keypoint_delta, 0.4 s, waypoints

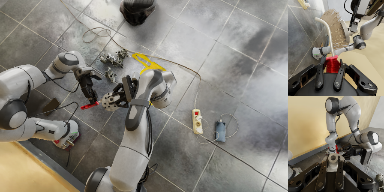R -181 781 156, -89 39 -22, -24 0 97, 32. L -300 875 156, 44 3 -90, -11 -99 -9, 52. Camera 1240, -1 97 22, 100 1 0

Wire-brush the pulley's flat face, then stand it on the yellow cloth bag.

R499503498494502530509502468 L494519500504538503496458497
